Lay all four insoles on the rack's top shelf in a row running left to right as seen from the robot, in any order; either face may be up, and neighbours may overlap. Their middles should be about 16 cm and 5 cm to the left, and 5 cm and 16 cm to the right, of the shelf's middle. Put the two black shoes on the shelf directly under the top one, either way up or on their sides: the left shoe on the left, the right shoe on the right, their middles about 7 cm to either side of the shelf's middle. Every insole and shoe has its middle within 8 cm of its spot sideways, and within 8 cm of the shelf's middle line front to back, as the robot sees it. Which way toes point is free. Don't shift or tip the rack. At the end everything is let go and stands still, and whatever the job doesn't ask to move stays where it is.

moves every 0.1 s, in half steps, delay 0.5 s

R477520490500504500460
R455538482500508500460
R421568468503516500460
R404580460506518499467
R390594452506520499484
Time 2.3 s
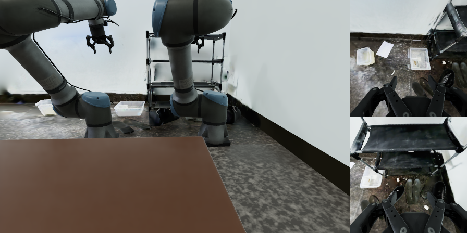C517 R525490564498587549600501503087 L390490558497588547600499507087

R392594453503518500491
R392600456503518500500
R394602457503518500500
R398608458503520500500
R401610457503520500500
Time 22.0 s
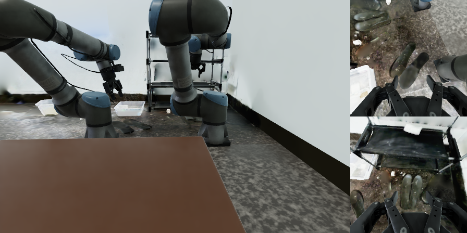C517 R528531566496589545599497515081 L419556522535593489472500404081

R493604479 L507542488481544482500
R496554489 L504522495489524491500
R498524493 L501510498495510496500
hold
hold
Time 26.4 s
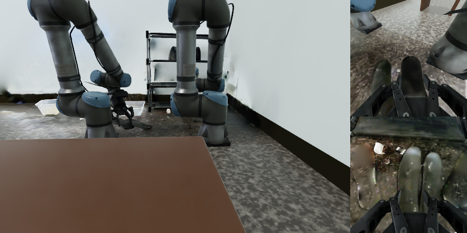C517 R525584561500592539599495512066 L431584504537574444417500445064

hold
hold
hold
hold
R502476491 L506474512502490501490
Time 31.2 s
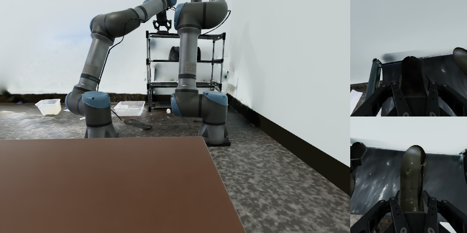C517 R533451635494590543599500515066 L478449655507574567599500489064

hold
hold
R500474490 L497474490
R502444478 L496450482
R507432439500502500500 L478442454497498500500
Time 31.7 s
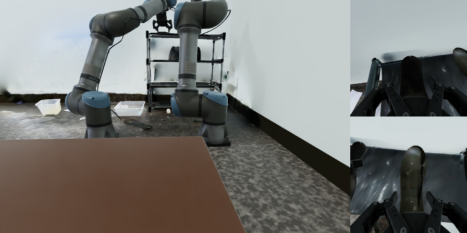C517 R532451634494590543599500515083 L478450655507574567599500489083

R511444409500504500500 L461454433
R513474370500508500500 L435474405497494500500
R511494353500510500500 L421486394497494500500
R514528348500512500500 L411498386496492499500
R511546353498512499500 L411496386496494499500
R512578372498512499500 L411498386496492499500
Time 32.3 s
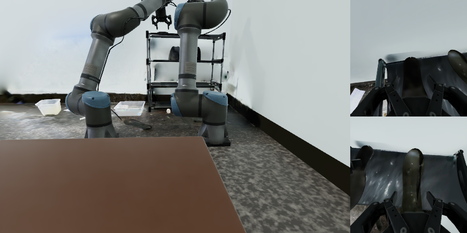C517 R533443628494590543599500514083 L476442650507575566599500489083

R511596383498512499500 L410498385494494501500
R510618403500510500500 L411500386494492501500
R509628415500510500500 L411500386494494501500
R507638437500510500500 L411500386497492500500
R507642447500510500500 L411500386497494500500
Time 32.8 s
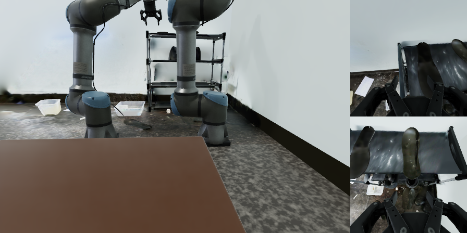C517 R535447596497591542600500506083 L458440625504577564600500494083

R505648461498508499500 L411502386496492499500
R506650467498508499500 L413502388494494501500
R505652471498508499500 L414502389494494501500
R504650470500508500500 L416500393496494499500
R504650472500508500500 L433500414496494499500
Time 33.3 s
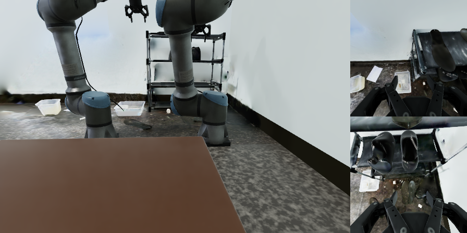C517 R537476576501591542600500498083 L438440599500579561600500500083

R504650472500508500500 L447502432
R505650474499510502500 L472502465
R507650472497510500500 L487502484
R505650474498510499500
R504652472498508499500
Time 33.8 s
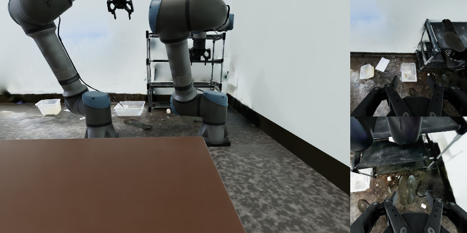C517 R538512568503591541600500492083 L418440573497581558600500505083

R502652471500508500500
R504650472499508502500
R505628478499508502500
R504606482497506500500
R503556490
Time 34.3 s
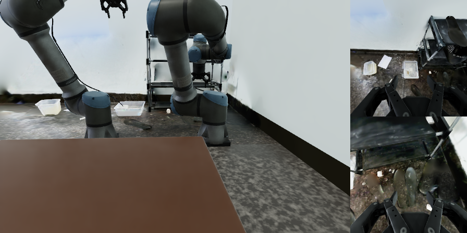C517 R539547562506592539599500485083 L413440567497582557600500506083

R502522494
hold
hold
hold
hold
